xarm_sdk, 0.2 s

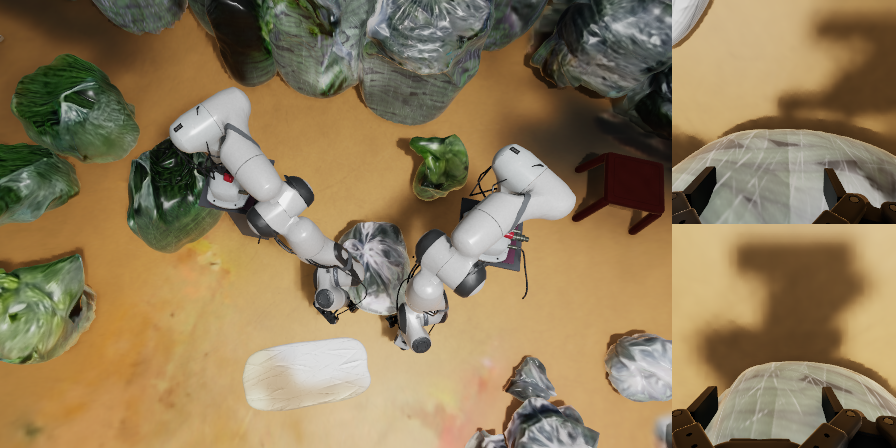R -323 -270 106, 42 14 -90, -49 87 -10, 88. L -319 -32 140, 20 -23 -95, 57 82 -7, 88. Camera -595 -11 1901, 32 5 -95, 20 -98 2
right.set_servo_cartesian([-323.1, -270.5, 106.3, -173.8, 25.4, -147.8])
right.set_gripper_position(850)
left.set_servo_cartesian([-318.7, -32.3, 140.4, -175.6, 17.2, 146.4])
left.set_gripper_position(850)

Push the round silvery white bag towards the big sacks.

right.set_servo_cartesian([-290.4, -257.2, 114.7, -173.5, 29.0, -148.6])
left.set_servo_cartesian([-281.7, -33.4, 139.4, -177.1, 19.2, 147.6])
left.set_gripper_position(848)
